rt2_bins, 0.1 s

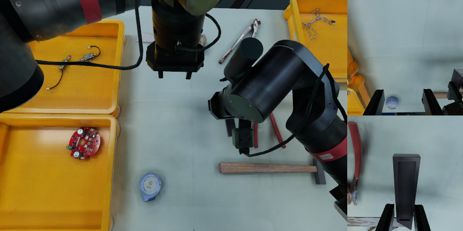R 321 -129 77, 13 -3 -99, -12 99 -4, 23. L 385 18 151, -14 0 -99, -1 -100 0, 53. Camera 142 34 612, 29 -3 -96, 0 -100 3

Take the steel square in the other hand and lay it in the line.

0 124 132 130 128 129 141 255 128 128 128 128 128 128 1
